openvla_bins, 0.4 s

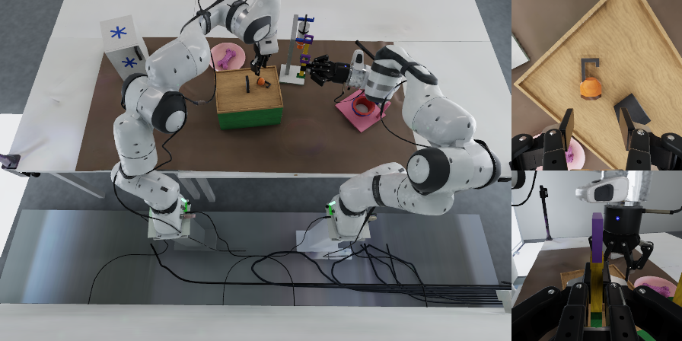R 182 -390 1041, -98 -19 6, 20 -92 35, 13. L 20 -429 1171, -6 36 93, -55 77 -33, 50. Camera 1193, 1 -36 -93

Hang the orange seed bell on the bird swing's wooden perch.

127 128 129 127 128 128 1 128 128 128 129 128 129 144
